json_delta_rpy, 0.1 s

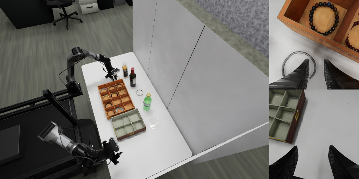R 213 -376 206, 58 16 -79, 26 -97 -1, 50. L 366 287 35, 14 -32 -94, -89 -45 2, 24. Camera 246 -579 1133, 20 52 -83, 93 -36 0

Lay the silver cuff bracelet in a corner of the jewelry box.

{"right": {"grip": 0.51}, "left": {"position": {"x": 0.3, "y": 0.5, "z": -0.5}, "rotation": {"roll": 0.0, "pitch": 0.0, "yaw": -0.3}}}
